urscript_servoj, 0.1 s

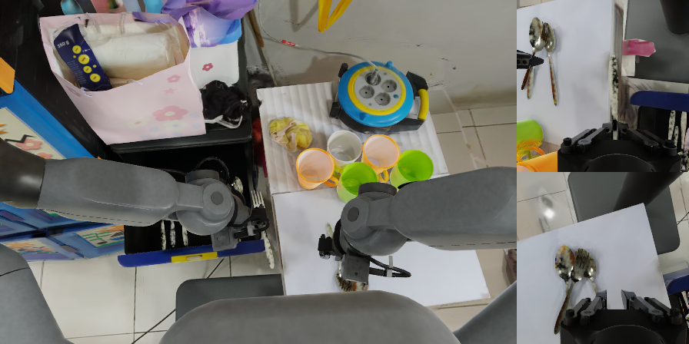R joints 82 59 -138 140 6 3 -32, 236 -186 77, -1 4 -100, 22 98 4, 24. L joints 137 65 -82 -120 4 7 34, 321 -45 56, 5 -39 -92, -8 92 -39, 8. Camera 102 -17 976, 36 -2 -93, -6 -100 0
servoj([1.4331, 1.0323, -2.4100, 2.4372, 0.1000, 0.0454, -0.5503]) # right
rq_move(188) # right
servoj([2.3944, 1.1260, -1.4319, -2.0869, 0.0785, 0.1196, 0.5972]) # left
rq_move(234) # left

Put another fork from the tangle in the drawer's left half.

servoj([1.4512, 0.9986, -2.4611, 2.4253, 0.1015, 0.0661, -0.5460]) # right
rq_move(186) # right
servoj([2.3863, 1.1081, -1.4167, -2.0742, 0.0949, 0.0953, 0.5932]) # left
rq_move(255) # left
